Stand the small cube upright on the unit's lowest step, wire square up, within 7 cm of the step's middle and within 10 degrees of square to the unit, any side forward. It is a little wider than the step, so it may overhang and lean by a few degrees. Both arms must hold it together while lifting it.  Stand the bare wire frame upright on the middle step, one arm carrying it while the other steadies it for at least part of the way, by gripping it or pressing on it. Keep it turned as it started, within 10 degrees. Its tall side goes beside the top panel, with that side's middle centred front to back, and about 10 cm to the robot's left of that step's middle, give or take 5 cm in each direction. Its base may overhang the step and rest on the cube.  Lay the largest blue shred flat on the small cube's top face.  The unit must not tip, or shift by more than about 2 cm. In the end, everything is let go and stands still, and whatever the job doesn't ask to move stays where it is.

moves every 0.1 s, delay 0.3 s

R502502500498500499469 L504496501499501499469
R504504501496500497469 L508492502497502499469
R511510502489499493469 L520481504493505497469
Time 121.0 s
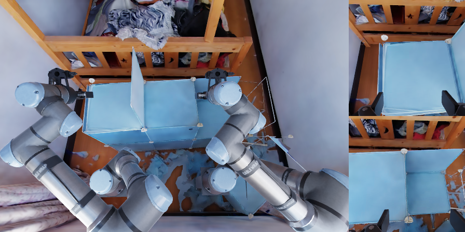C568 R542690355502589545600497502087 L391687354499588547600499504088

R517514503483498490490 L530471506488507495490
R533522504474497487481 L550459507482511494477
R546529504467496485495 L567450508477514494491
R568536501461494487500 L588449506473517496500
R585542498458494490500 L603451504471520498500
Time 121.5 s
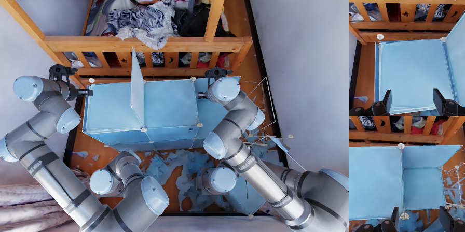C568 R545693356506592538600492503059 L395683355503591542600497501061

R600544491460493496500 L615461498472520501500
R610545485463492502500 L622470494474521504500
R615544476470492507500 L626484488478520506500
R617543469475491511500 L628494484482519508500
R617542460483491513500 L628506479486517509500
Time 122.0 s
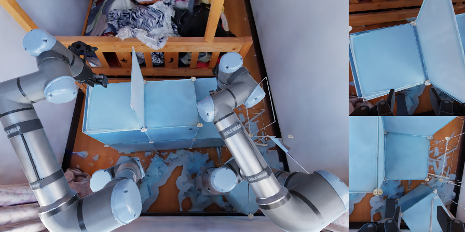C568 R566704356518598502597482514056 L421669357512598515598490485057

R615542453488490514500 L628515476490516509500
R613542446493490514500 L626523472494514508500
R610541440497489514500 L625530470497513506500
R607541434501489512500 L623536467499512505500
R605540429504488511500 L621541465501511503500
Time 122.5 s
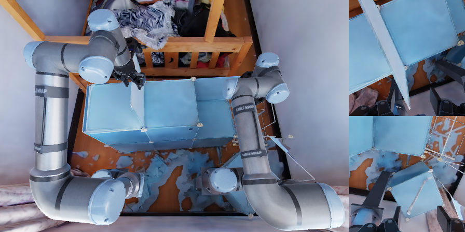C568 R601716347510597479596496526056 L460668353506600495594493468057

R602539425506488509500 L618545462502510502500
R600538421508487507500 L617549459502510501500
R597536418509487505500 L614553456502509499500
R595535415509487504500 L613555455503508498500
R594534413509486502500 L610558453503508497500
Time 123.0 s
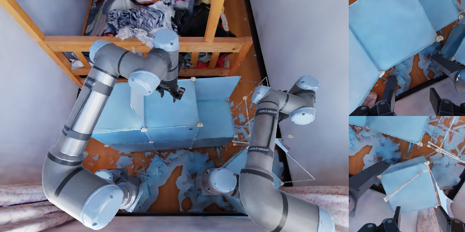C568 R634729328500598480592508538056 L496678344500600494590497456057

R593533411510486501500 L609560451503507496500
R590533413509487500500 L607563449502507496500
R586532415509487499500 L605565448502507495500
R578530423508489499500 L604567447501507495500
R571527431507490499500 L602569447501507494500
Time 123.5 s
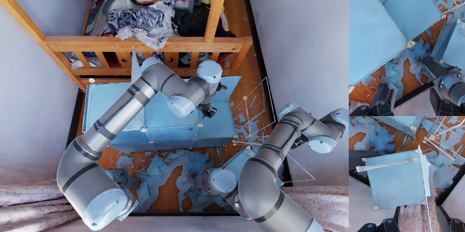C568 R663739303498599489586507551056 L530695331502600497586496448057

R559523442506492499500 L600572447501507494500
R549521451505493499500 L598574447501507494500
R537516464504495499500 L596577447501507494500
R527512474503496499500 L594579447500507494500
R517507484 L589578449500507494500
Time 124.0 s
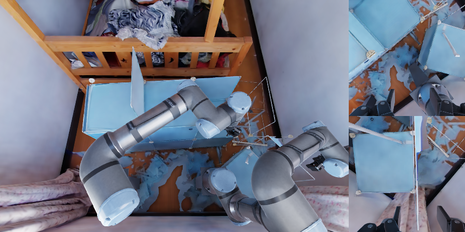C568 R686748281499600497579503561056 L562714316508600498581493442057

R510504491 L585578451500507495500
R506502495 L575573456500506496500
R503501498 L566568461500506496500
R502500499 L554558468500505497500
L545550473500504497500
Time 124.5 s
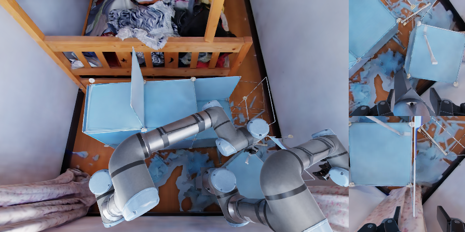C568 R693751274500600500577500564056 L587735302513599498577489437057

L533538480500503498500
L524529485
L515519491
L509511495
L505506497
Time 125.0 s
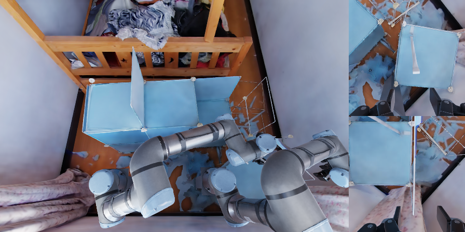C568 R694752273500600500577500564056 L605753292516599497573486433057

L503503499
L502502499
L501502499
hold
hold
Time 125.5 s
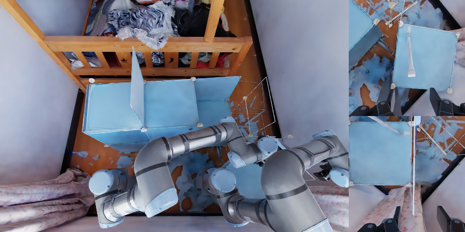C568 R694752273500600500577500564056 L608758290517599497572486432057

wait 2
R500505499 L502508500
R500510498 L503514499
R499524497500501500500 L507530499500501500500
R499537496 L511545498
R498548496 L513556497
R499555497 L513563497
R499555497 L512563497
R499553498 L511561498
R499544498 L508549498
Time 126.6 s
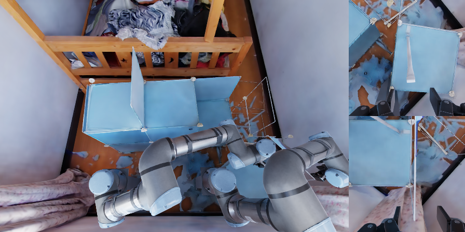C568 R694759273500600500577500564056 L611767289517598497572485432057

R499534499 L506539499
R499523499500501501460 L504525499500501500460
R499515499500501501460 L502515500500501500460
R499509499500501500460 L501508500500501500460
R499505499 L501504500
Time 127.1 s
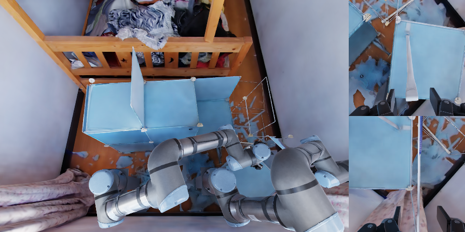C568 R694773272500600500577500564056 L614784288517598497571485431057

R499504499500500500460 L500502500500500500460
R499503499500500500469 L500501500500500500464
R499502499499500500483 L500500500500500500478
R499502499499500500483 L500500500500500500481
R499502499499500501492 L500500500500500500480
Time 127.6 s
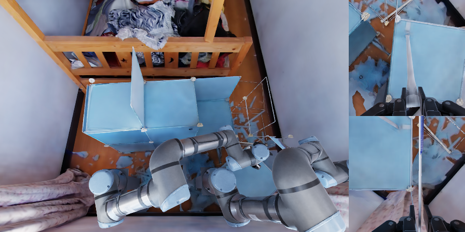C568 R694775272500600500578500563017 L614787288517598497571485431021

R500502499500500501495 L500500500500500500480
R499502499500500501495
R499502500500500501495
hold
hold
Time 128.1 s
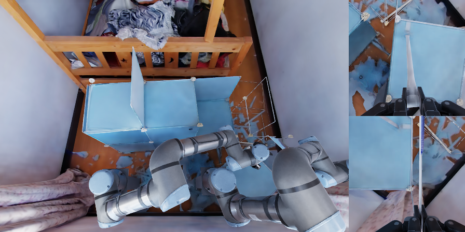C568 R694775272500600500578500563005 L614787288517598497571485431020

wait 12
R499499499 L500498500
R499496499 L500495501
R499489499500501500495 L500488502500501500490
R499482499 L500481503
R498478497500503499495 L500476506500503500490
R498475496500505499495 L501472510500505499490
R495479493500509499495 L500476516500508499490
R492484490500512499495 L500480522500511499490
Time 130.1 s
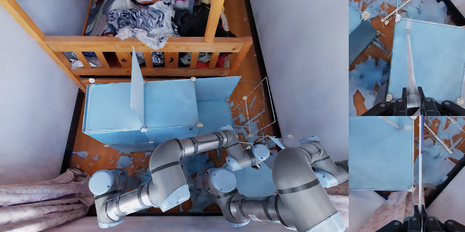C568 R693774272499600500578501563005 L614786288516599496571486431020

R487489486500516499495 L500485530500516499490
R482493483500519499495 L500489536501519499490
R478496482500521500495 L500492539501521499490
R476498481500522500495 L501495540500522500490
R476499483500520500495 L502497536500520500490
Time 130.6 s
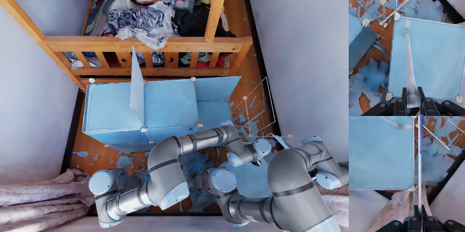C568 R691768270500600500584500555005 L614780293516599495564485424020

R477499484500519500495 L502498532500519500490
R480502487500515500495 L502501526500515500490
R483505490500513500495 L502504521500513499490
R488511493500509499495 L502510515500509499490
R492516495500506499495 L502514510500506499490
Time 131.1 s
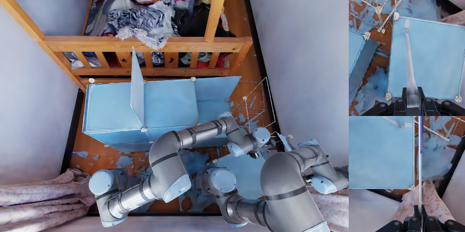C568 R684768265499600500593501536005 L614779304515599492546486413020

R496517497500503499495 L502515506500503500490
R498517498 L502515503
R499515499 L501513502
R500512499 L501510502
R500509499 L501507502
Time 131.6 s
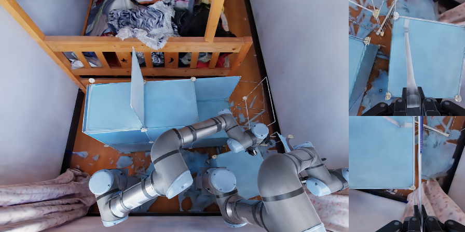C568 R681771263500600500596500528005 L614783308514599490538485409020

R499507499 L501506501
R499505499 L500503501500500499524
R499503499 L500502501500500499524
R499502499 L500501501500500499524
L500500500500500500524
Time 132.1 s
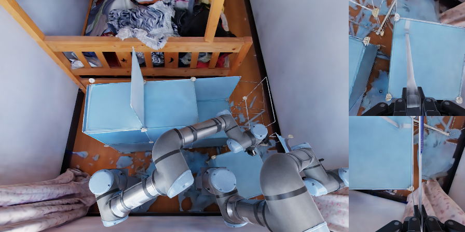C568 R681774263500600500596500527005 L614786309514599490538486409020

L500499501500500500523
L500498501500500500509
L500498501
hold
hold
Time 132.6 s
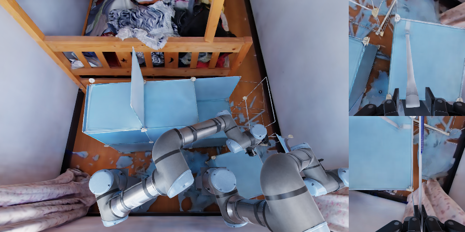C568 R681775262500600500596500527005 L614787309514598490538485409044

L501498501
L501498501
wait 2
L500500500501500498500
L501500500502500495500
L501500500505499489500
L502498501507498483500
L503498501510496477500
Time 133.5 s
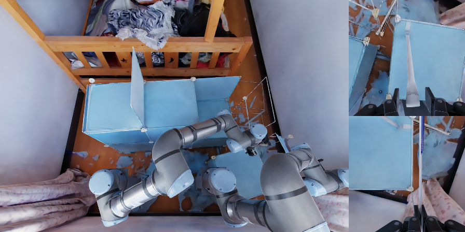C568 R681775262500600500596500527005 L614786309514598490538485409044

L503497501511495473500
L503497501512495470500
L502496501513495468500
L502496501513495468500
L501495501513495468500
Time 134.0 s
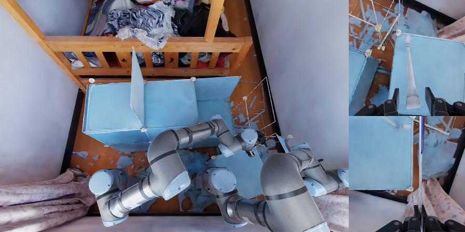C568 R681775262500600500596500527005 L615786309532595498538486408044

L501495500511495471500
L500496500510496474500
L499500499508497480500
L499500499506498485500
L499501498504498491500
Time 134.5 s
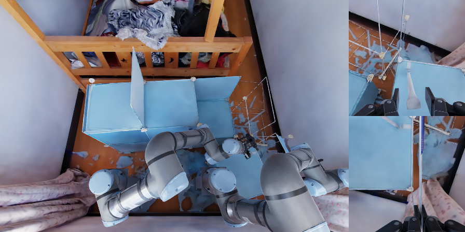C568 R681775262500600500596500527005 L617785310561578513538486408044

L499502498502499495500
L499502498
L499503499
L499503499
L499503499
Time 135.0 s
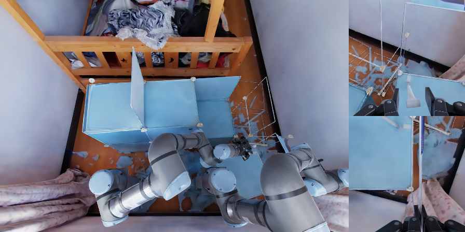C568 R681775262500600500596500527005 L617784310572567519537486408044

L499503499
L499503499
L499502499500500500460
L499502499500500500460
L499501499500500500460
hold
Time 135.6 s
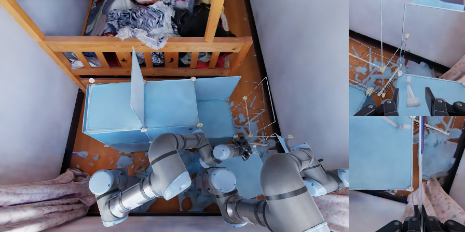C568 R681775262500600500596500527005 L617785310572567519537486408044

L500500500500500500464
L500500500500500500478
L500500500500500500480
L500500500500500500480
L500500500500500500480
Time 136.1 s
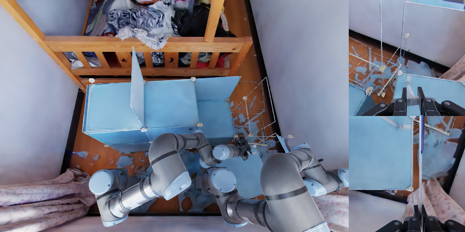C568 R681775262500600500596500527005 L616785310572567519537486408020

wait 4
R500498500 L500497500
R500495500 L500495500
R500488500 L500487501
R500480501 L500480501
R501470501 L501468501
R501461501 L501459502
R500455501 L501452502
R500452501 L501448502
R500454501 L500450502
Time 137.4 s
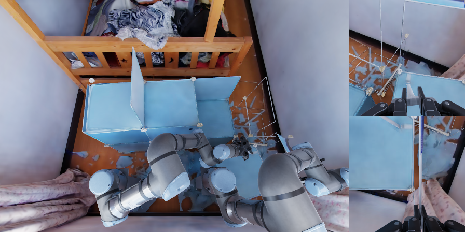C568 R681771262500600500596500527005 L616782310572567519537485408020

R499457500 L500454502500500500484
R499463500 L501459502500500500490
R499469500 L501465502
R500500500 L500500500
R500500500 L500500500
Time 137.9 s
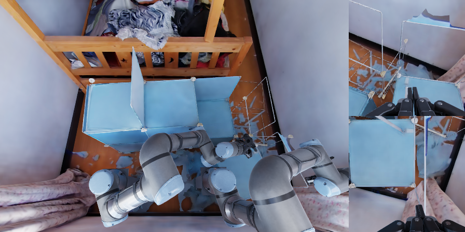C568 R681757263500600500596500527000 L616769310572567519538485408002

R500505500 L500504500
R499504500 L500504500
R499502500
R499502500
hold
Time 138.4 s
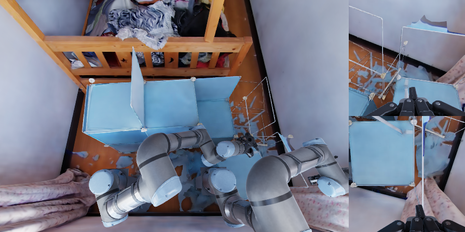C568 R681754263500600500596500527000 L616765310572567519538485408000

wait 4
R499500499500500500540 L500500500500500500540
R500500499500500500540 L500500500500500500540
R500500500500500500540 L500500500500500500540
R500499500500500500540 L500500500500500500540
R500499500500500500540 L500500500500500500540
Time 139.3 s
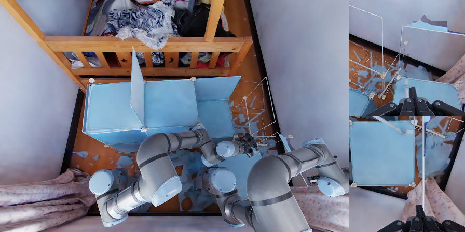C568 R681754263500600500596500527000 L616765310572567519538485408000

R500499500500500500531 L500500500500500500535
R500499500500500500518 L500500500500500500521
R500499500500500500517 L500500500500500500517
R500499500500500500509 L500500500500500500513
L500500500500500500505
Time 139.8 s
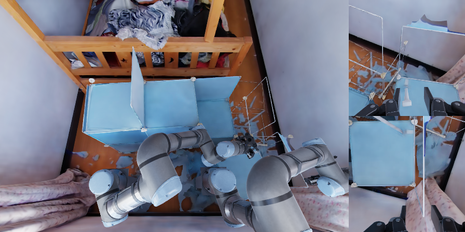C568 R681754263500600500596500527044 L616765310572567519538485408042

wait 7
R502506500 L501505501
R503511501 L502510502
R507525503 L505522505
R510538505 L508532507
R510545505 L509538507
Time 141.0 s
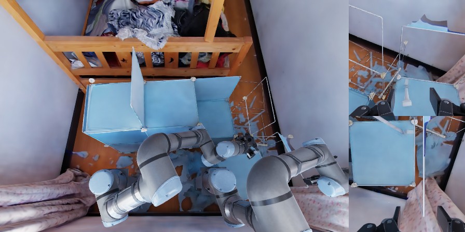C568 R681754263500600500596500527057 L616766310572567519538485408057

R509548505 L509540507500499500500
R506547503 L509540505
R503545502 L508539504
R501537501 L507533503
R500530500 L506527502
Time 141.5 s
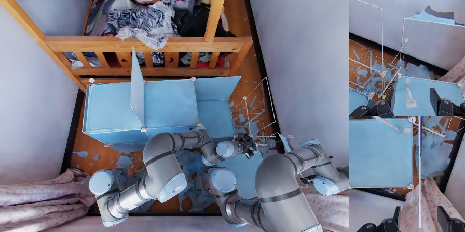C568 R684764264500600500596500527057 L619775312572567519538485408057

R499521500500499501460 L504518501500500500460
R499514500500499501460 L502511501500500500460
R499508500500499501460 L501506500500500500460
R499505499 L501503500
R499503500500500500460 L500501500500500500460
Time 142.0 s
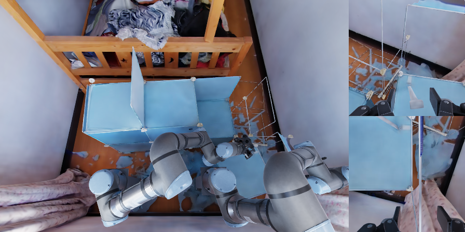C568 R685774265500600500596500527057 L620784313571567519538485409057

R499502499500500500468 L500500500500500500465
R499502499500500500482 L500501500500500500479
R499502499500500500483 L500501500500500500481
R499502499500500500491 L500501500500500500481
R499502500500500501495 L500501500500500500481
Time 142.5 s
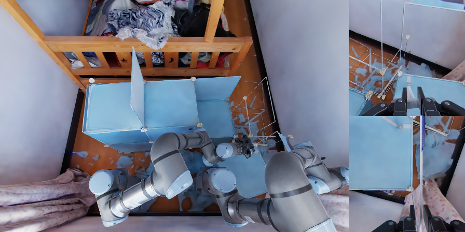C568 R685775265500600500596500528013 L621785313572567519538485409020

R499502500500500501495
R499502500500500501495
R499502500
R499502500
R498502500
R498502500
R498502500
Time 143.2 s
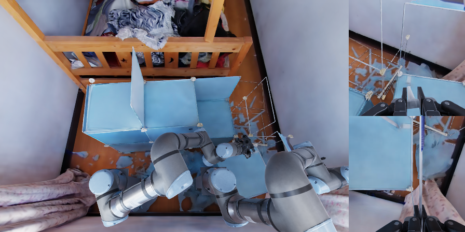C568 R685775265500600500596500528005 L621785313572567519538485409020

R498501500
R499501500
R499501500
R499501500
R499501500
R499501500
R499501500
R499502500
R499501500
R499499500 L499499500
R499496500 L499496500
R499489500 L499489501
R499482500 L499481501
R500470501 L500469500
R501461501 L501458501
R501455501 L501451501
R501452501 L500448501
R501453501 L500449501
R501456501 L500452501
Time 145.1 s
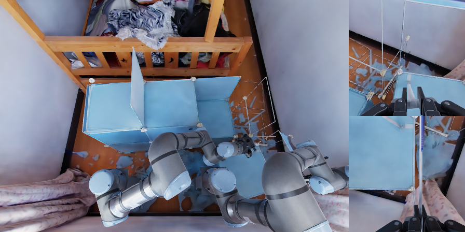C568 R684769265499600500596501528005 L621780313571568519538485409020

R501462501 L500458501
R501468501 L501463502
R501475501 L501471502
R500481500 L501477501
R500488500 L501483501
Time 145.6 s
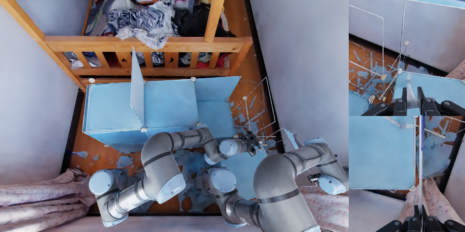C568 R684756265499600500596501528005 L621767313571568519538485409020

R500492500 L500488501
R500496500 L500491501
R501497500 L500492501
L501493501
L501493501
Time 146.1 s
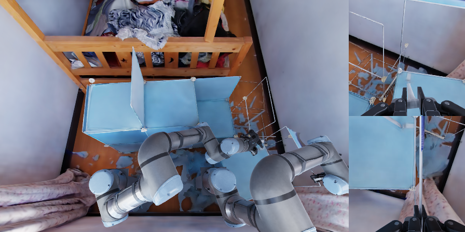C568 R684751265499600500596501528005 L621762313571568519538485409020

L501494501
L501495501
L500495500
L500496500
L500497500
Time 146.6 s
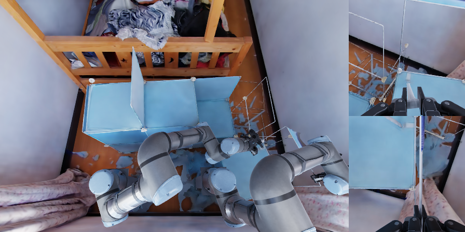C568 R685751265499600500596501528005 L621761313571568519538485409020

hold
hold
hold
hold
R499498500 L500497500
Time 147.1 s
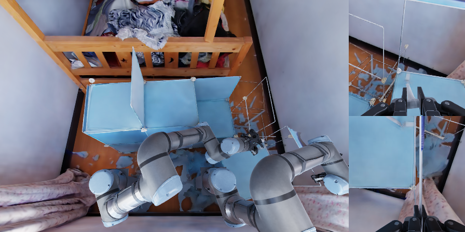C568 R685751265499600500596501528005 L621760313572567519538485409020

R499495499 L500494499
R499486499 L499486498
R498479498 L499478497
R498467496 L497467495
R497458494 L496457493
R494450490501499501495 L493448488500499501490
R492444487 L489441483500498501490
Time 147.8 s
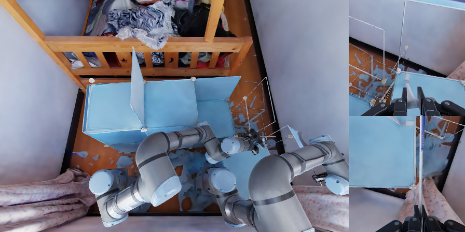C568 R685748265499600500596501528005 L621757313572567519538486409020

R488446486501497501495 L483443480501497502490
R484449487501496501495 L478446478501496502490
R483457491501495501495 L475455479500494502490
R483464496501494501495 L473463480500493501490
R487472502501492501495 L475472483500492501490
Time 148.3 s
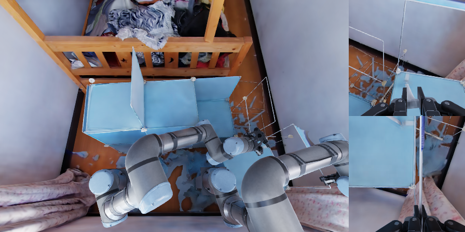C568 R683735262499600500596501529005 L619743310571567520539486409020

R492478507500491501495 L478478485500491501490
R501486515500489502495 L485484487500489502490
R510491521501487502495 L492488489500488502490
R521497528501486503495 L502492492501486503490
R530501535501484503495 L511494494501484503490
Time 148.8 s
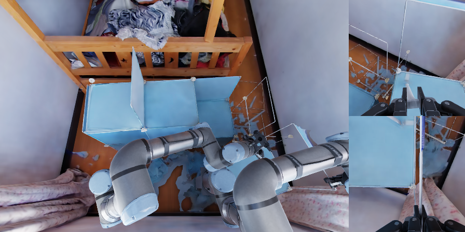C568 R679723261498600501593502535005 L611730304569568526546487412020

R538504541501484503495 L518495498501483503490
R542505545501483503495 L524498500501483503490
R540504547501484503495 L524499503500484503490
R537502547500485502495 L523498506500485502490
R529497544500487501495 L518497508500487501490
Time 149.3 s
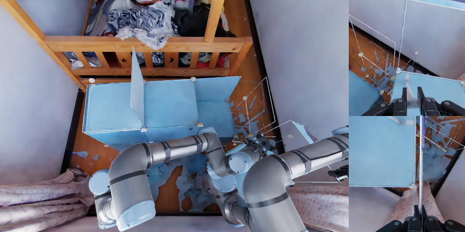C568 R685721269496600501587503549005 L612727302562569536559489420020

R522493541500488501495 L513495509500489501490
R511486536500491499495 L506492510500491499490
R503480532500492498495 L499489510500493498490
R490471528499495496495 L489485512499495497490
R481464524499496495495 L481482512499496495490
